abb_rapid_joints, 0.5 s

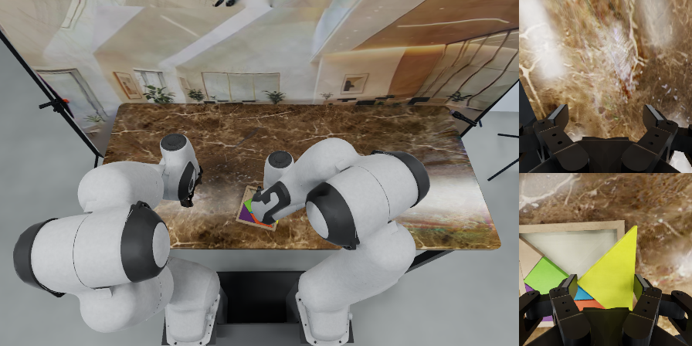R joints 18 2 8 -163 -1 164 0, 325 -62 56, 0 0 -100, -31 -95 0, 64. L joints -14 -17 17 -167 10 150 -126, 338 228 125, 0 0 -100, 97 -26 0, 85. Camera -139 9 1144, 48 -1 -88, -1 -100 1
T_ROB_R: MoveAbsJ [17.9,2.1,7.9,-162.6,-0.9,164.5,0.0], vmax, fine, tool0;
T_ROB_R: g_MoveTo 63.7;
T_ROB_L: MoveAbsJ [-14.2,-17.2,17.3,-166.9,9.8,149.9,-125.8], vmax, fine, tool0;
T_ROB_L: g_MoveTo 84.8;

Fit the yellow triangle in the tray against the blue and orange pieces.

T_ROB_R: MoveAbsJ [18.7,3.9,9.1,-161.5,-0.9,165.2,-0.5], vmax, fine, tool0;
T_ROB_R: g_MoveTo 23.7;
T_ROB_L: MoveAbsJ [-12.8,-16.8,18.5,-166.6,10.9,150.3,-124.2], vmax, fine, tool0;
